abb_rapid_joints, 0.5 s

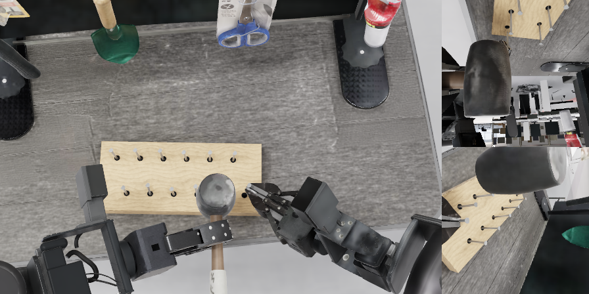R joints -26 -44 78 -88 -43 -8 -6, 405 -73 65, 59 65 -48, 74 -67 0, 2. L joints -7 33 -33 -93 103 46 1, 338 -6 144, 21 -91 -35, 0 -35 94, 21. Camera 162 7 1112, 29 -3 -96, -11 -99 0
T_ROB_R: MoveAbsJ [-25.8,-44.2,78.1,-87.9,-42.7,-7.6,-5.7], vmax, fine, tool0;
T_ROB_R: g_MoveTo 2.1;
T_ROB_L: MoveAbsJ [-6.8,32.8,-32.8,-93.5,102.6,46.2,1.3], vmax, fine, tool0;
T_ROB_L: g_MoveTo 21.4;

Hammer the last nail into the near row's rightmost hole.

T_ROB_R: MoveAbsJ [-25.1,-43.9,77.1,-88.1,-42.5,-7.3,-5.4], vmax, fine, tool0;
T_ROB_R: g_MoveTo 0.0;
T_ROB_L: g_MoveTo 0.0;
